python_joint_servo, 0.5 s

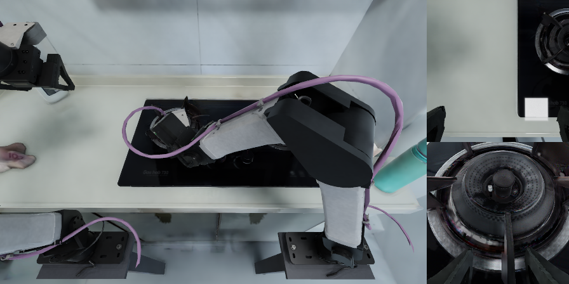R joints 60 119 69 2 29 28, 318 92 50, 71 26 -65, 35 -94 1, 43. L joints 13 74 90 -79 6 11, 275 346 295, 46 0 -89, 0 -100 0, 90. Camera -63 -15 544, 60 0 -80, 0 -100 0
right.servo_j([1.054, 2.075, 1.202, 0.032, 0.512, 0.488])
right.gripper.move(0.043)
left.servo_j([0.220, 1.294, 1.574, -1.376, 0.101, 0.196])
left.gripper.move(0.090)

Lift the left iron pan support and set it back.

right.servo_j([1.031, 2.119, 1.221, 0.060, 0.500, 0.475])
right.gripper.move(0.042)
